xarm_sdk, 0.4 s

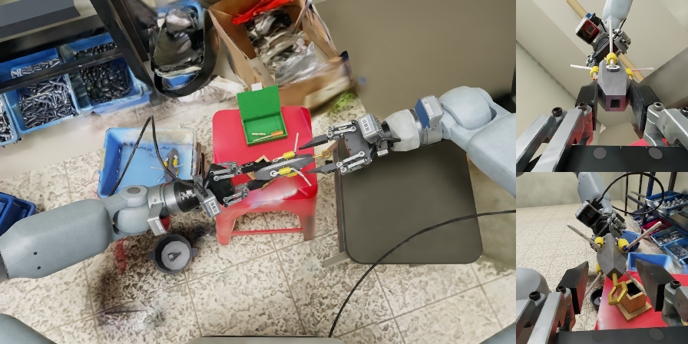R 408 -86 583, -21 95 -22, 98 22 1, 49. L 390 -9 565, 22 -95 21, -66 -30 -69, 29. Camera 154 3 1285, 31 1 -95, 0 -100 -1
right.set_servo_cartesian([408.0, -85.8, 583.2, 178.6, -77.2, 104.0])
right.set_gripper_position(414)
left.set_servo_cartesian([389.7, -8.7, 565.1, -72.9, -43.7, -179.1])
left.set_gripper_position(243)

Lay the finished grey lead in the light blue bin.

right.set_servo_cartesian([404.3, -69.9, 577.9, 181.1, -78.2, 102.0])
right.set_gripper_position(417)
left.set_servo_cartesian([389.2, -9.4, 564.2, -73.3, -43.7, -179.0])
left.set_gripper_position(0)
